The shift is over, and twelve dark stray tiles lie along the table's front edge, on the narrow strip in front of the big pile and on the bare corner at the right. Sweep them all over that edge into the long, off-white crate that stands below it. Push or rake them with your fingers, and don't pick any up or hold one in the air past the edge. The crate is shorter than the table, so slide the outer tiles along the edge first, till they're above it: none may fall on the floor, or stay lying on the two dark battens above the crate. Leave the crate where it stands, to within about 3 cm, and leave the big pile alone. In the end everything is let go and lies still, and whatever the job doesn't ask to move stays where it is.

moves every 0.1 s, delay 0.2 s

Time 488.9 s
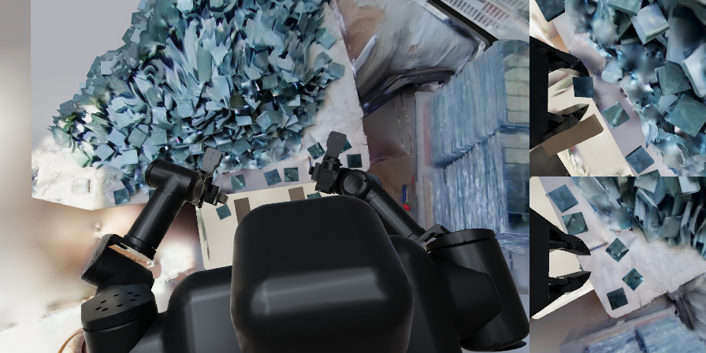C576 R550788336503596528599501486036e596693261 L464795311511599506593492464062e431689248

R498501525501483498500 L462488498499488503500
R501500508500496499500 L445494503499485502500
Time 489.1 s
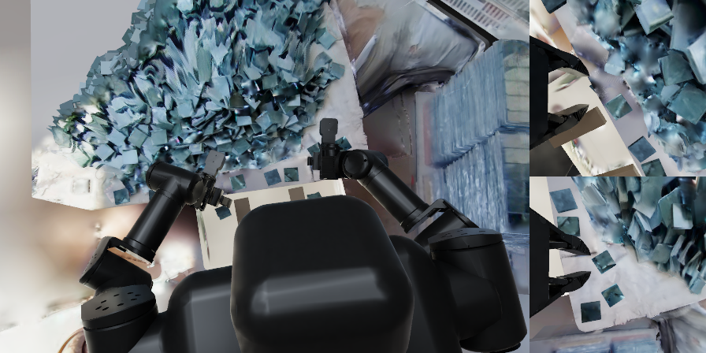C576 R548789345496596529600501510036e597690272 L463792309511599505594492468063e430689246

R500503497 L433499503498483503500
L434500503498483504500
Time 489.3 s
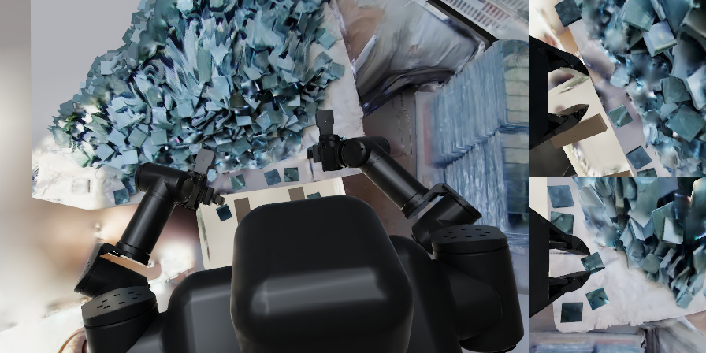C576 R549789348496595530599500513036e597689276 L453790310509599505597493478063e428689244

L436501504498483504500
L435502505499483503500e484487509
